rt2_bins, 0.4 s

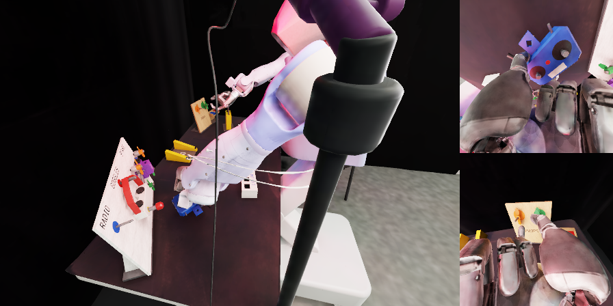R 515 -335 186, 100 3 -2, 3 -80 60, 26, tips -51 -71 199, -47 -104 198, -28 -75 101, -8 -76 93, 11 -84 84. L 433 348 87, 24 0 -97, 70 -69 17, 72, tips -57 55 198, -58 142 197, -28 79 96, -7 80 91, 13 87 82. Camera 236 816 597, 12 -82 -55, -99 -15 0

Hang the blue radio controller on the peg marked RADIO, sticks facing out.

0 123 140 140 82 122 161 178 128 128 128 128 128 128 128 128 128 128 128 128 128 128 128 126 134 138 103 136 166 93 128 128 128 128 128 128 128 128 128 128 128 128 128 128 128
